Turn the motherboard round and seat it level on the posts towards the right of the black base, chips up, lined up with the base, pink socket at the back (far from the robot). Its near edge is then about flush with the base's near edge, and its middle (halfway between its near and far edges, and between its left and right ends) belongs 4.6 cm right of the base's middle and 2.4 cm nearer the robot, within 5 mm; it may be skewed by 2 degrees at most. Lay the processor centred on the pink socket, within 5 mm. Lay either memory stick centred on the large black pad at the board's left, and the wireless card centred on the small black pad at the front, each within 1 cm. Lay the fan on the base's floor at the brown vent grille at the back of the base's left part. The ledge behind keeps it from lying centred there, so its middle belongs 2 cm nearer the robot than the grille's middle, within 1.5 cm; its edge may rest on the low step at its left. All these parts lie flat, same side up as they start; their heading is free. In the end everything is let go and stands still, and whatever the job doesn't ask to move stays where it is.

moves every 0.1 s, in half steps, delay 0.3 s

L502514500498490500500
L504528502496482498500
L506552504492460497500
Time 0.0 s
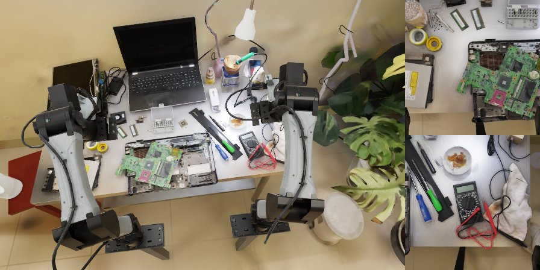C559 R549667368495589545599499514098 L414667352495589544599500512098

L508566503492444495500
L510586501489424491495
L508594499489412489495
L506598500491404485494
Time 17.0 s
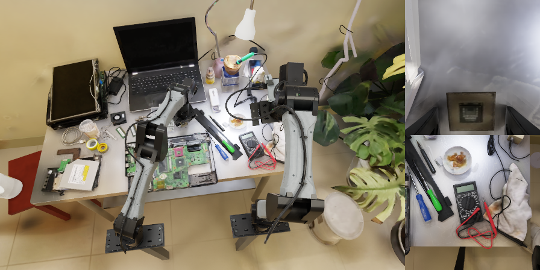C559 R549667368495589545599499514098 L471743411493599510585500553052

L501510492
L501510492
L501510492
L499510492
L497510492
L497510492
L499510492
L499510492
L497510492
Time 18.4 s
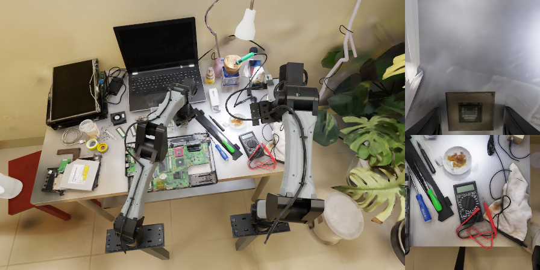C559 R549667368495589545599499514098 L471743411493599511585500553048

L500508496498502500488
L500508496498502500488
L500508494496502500488
L497508492496500502494
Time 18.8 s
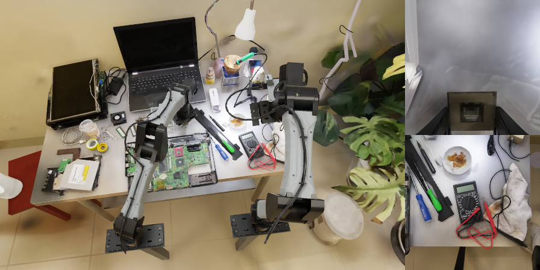C559 R549667368495589545599499514098 L471743411493599511585500553035

L500508494496500500494
L502492506500500500494
L505476516504502498504
L508460524510502495500
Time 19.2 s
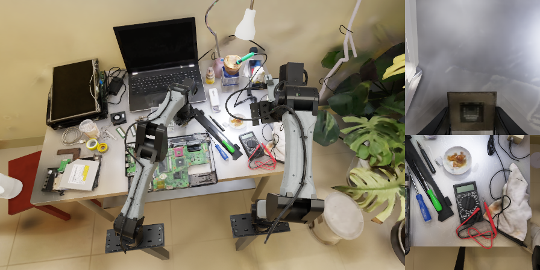C559 R549667368495589545599499514098 L471743411493599511585500553034

L510444527516500495500
L510412527520500493500
L510382527524500492500
L509350511526506492500
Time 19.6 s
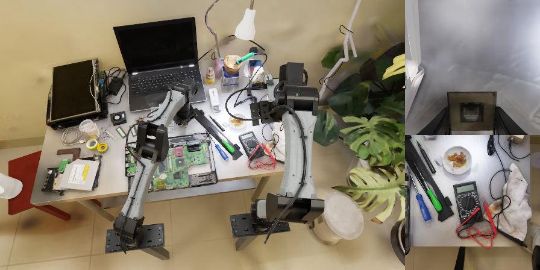C559 R549667368495589545599499514098 L471743410493599509585502553035

L508326493528510492500
L504352442526524492500
L499388398526538494500
L498430362518548497500
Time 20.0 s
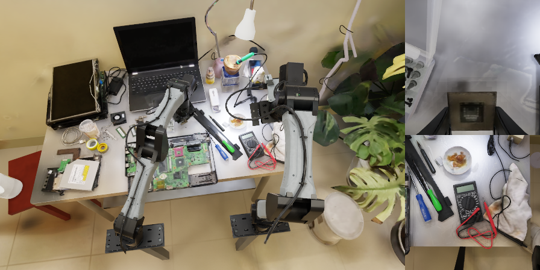C559 R549667368495589545599499514098 L470736409493599510585501553035

L500460354510552501500
L503472371510548499500
L504474389510546497500
L507482429512536495500
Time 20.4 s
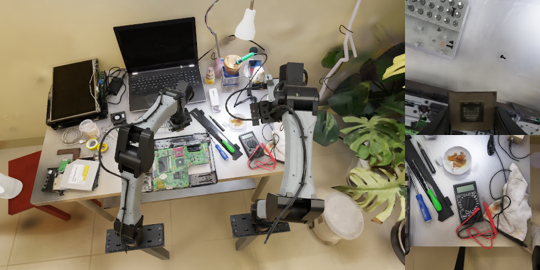C559 R549667368495589545599499514098 L468727390495599515592499538035

L511494459512526495500
L515498489510518493500
L516494501510512493500
L519478517511508491500
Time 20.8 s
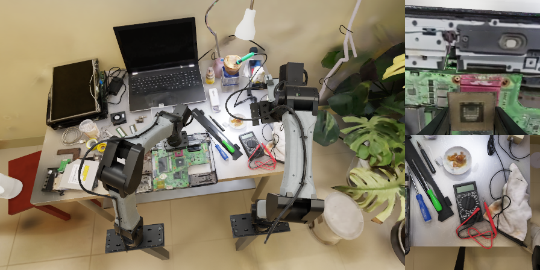C559 R549667368495589545599499514098 L466732370495599514598502519035

L519472515511506491500
L519468517511504491500
L519468517511504491500
L517466517511504491500
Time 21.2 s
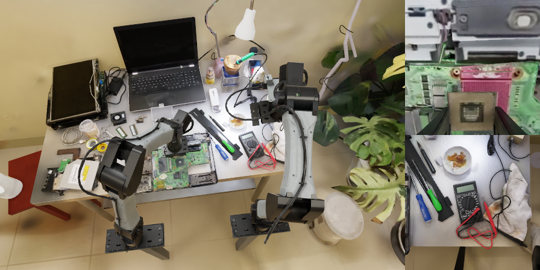C559 R549667368495589545599499514098 L466736367495599513599503515035

L517466517511504491500
L517468517511504491500
L515470515509502491500
L511476511508502493500
L507484510
L505490510
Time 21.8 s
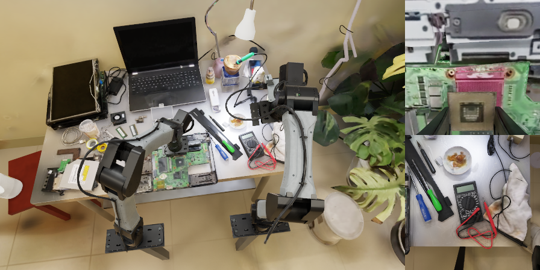C559 R549667368495589545599499514098 L467735368497599515599501514035

L503492508
L503494508
L500496504
hold
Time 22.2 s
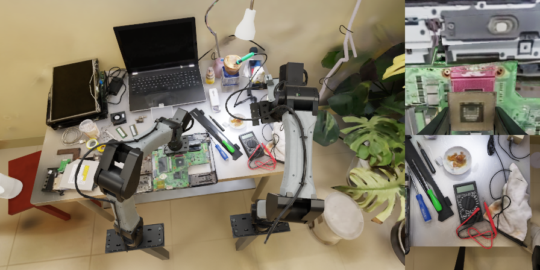C559 R549667368495589545599499514098 L468733368499599517599499513035

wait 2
L500504504498498502500
L500508506
L498518504494498502500
L494532496490498505500
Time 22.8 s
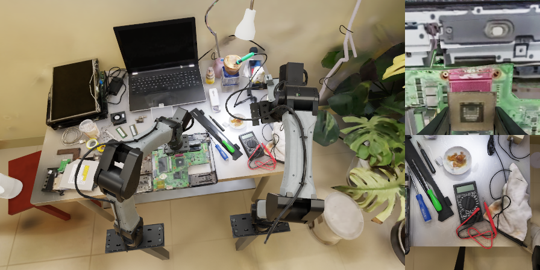C559 R549667368495589545599499514098 L468732369499598518599498513035

L493536492488498507500
L493538490488498507500
L493534490490498505500
L493530490490498505500
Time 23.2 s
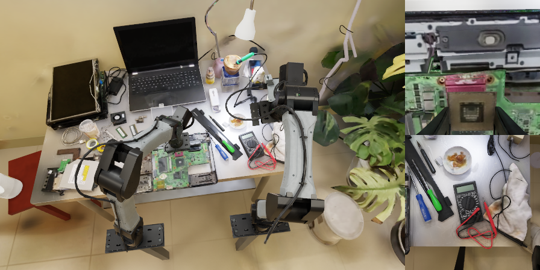C559 R549667368495589545599499514098 L469731371500598519599497513035

L493530490490498505500
L493530490490498505500
L493530490490500505500
L495528490490500505500
L495522492492500505500
L496512494
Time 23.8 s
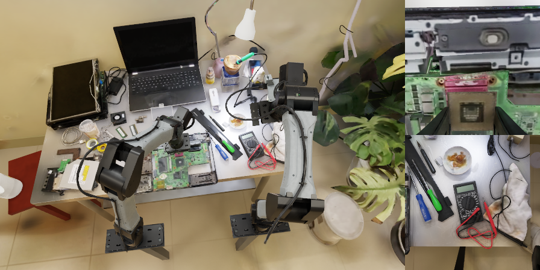C559 R549667368495589545599499514098 L469733370499598518599498513035

L498504496
L498502498
hold
hold
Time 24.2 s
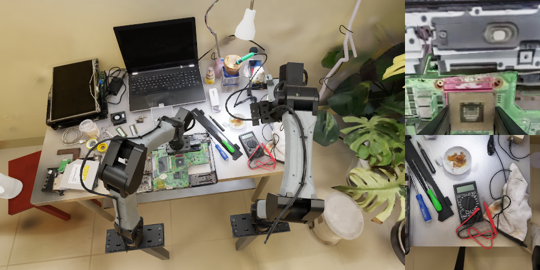C559 R549667368495589545599499514098 L469736370498599515599500513035

hold
hold
hold
L500500500500500500514
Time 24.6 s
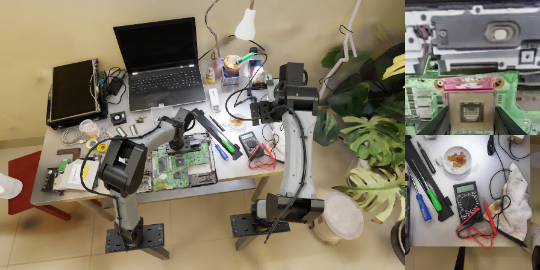C559 R549667368495589545599499514098 L469736370498599514599500513035

L500500500500500500508
hold
hold
hold
hold
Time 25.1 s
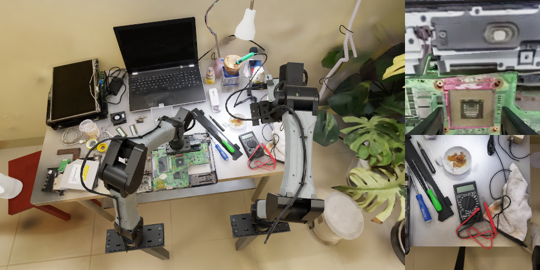C559 R549667368495589545599499514098 L469736370498599515599500513044

hold
L500496500502500500500
L500490502504500500500
L500480504506500498500
L500470506510498495500
L500442506514498495500
L498414506518498493500
L462408533518494493500
L426420559516488493500
L385452576508484495500
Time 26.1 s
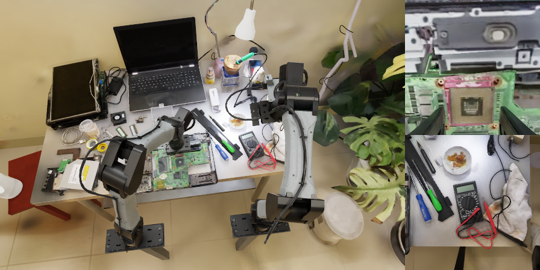C559 R549667368495589545599499514098 L468734369498599515599500513043

L371478577500486496500
L371498579494488496500
L373512575490490497500
L375512575492490495500
